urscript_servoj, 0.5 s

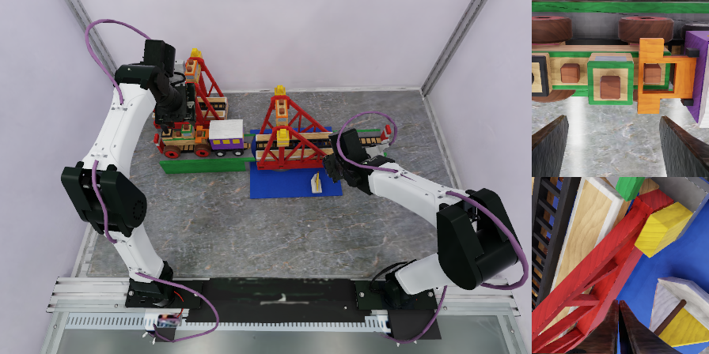R joints 26 87 50 -15 19 91, 361 -151 96, 67 -2 -74, -71 -33 -63, 0. L joints -6 107 110 -64 -3 -8, 427 263 216, 49 1 -87, 3 -100 1, 55. Camera -110 4 850, 49 3 -87, 1 -100 -3
servoj([0.4478, 1.5219, 0.8740, -0.2544, 0.3239, 1.5853]) # right
rq_move(255) # right
servoj([-0.1086, 1.8639, 1.9270, -1.1146, -0.0608, -0.1313]) # left
rq_move(93) # left

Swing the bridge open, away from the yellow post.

servoj([0.4196, 1.5608, 0.8935, -0.2086, 0.2706, 1.5386]) # right
rq_move(90) # left
